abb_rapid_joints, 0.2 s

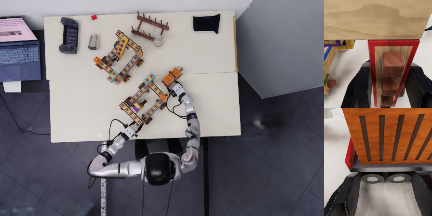R joints -61 -23 46 68 46 -5 29, 450 -100 17, 72 54 -44, 60 -80 0, 55. L joints 1 96 -38 -35 -58 -25 -2, 232 101 124, 62 -74 -26, -76 -64 0, 31. Camera 240 -24 1505, 5 -1 -100, -9 -100 0
T_ROB_R: MoveAbsJ [-60.6,-22.6,45.6,67.7,46.4,-5.1,29.2], vmax, fine, tool0;
T_ROB_R: g_MoveTo 54.8;
T_ROB_L: MoveAbsJ [1.4,96.2,-37.6,-35.4,-58.3,-25.3,-1.9], vmax, fine, tool0;
T_ROB_L: g_MoveTo 31.2;

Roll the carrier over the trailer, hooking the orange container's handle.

T_ROB_R: MoveAbsJ [-60.6,-22.6,45.6,67.8,46.4,-5.1,29.4], vmax, fine, tool0;
T_ROB_R: g_MoveTo 67.6;
T_ROB_L: g_MoveTo 0.0;
